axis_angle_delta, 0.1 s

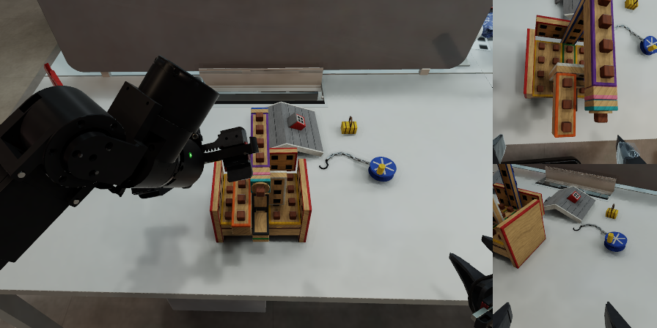R 240 -302 215, 84 44 -31, 46 -89 -1, 60. L 309 68 322, 57 -24 -79, 0 -96 29, 74. Camera -1 -1 701, 64 4 -77, 2 -100 -3

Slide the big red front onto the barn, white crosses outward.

right position: 0.0 0.0 0.0; rotation: -0.18 0.68 -0.71 0.1; gripper: 6.0
left position: 3.5 -0.9 0.1; rotation: -0.88 -0.09 -0.46 7.5; gripper: 7.4
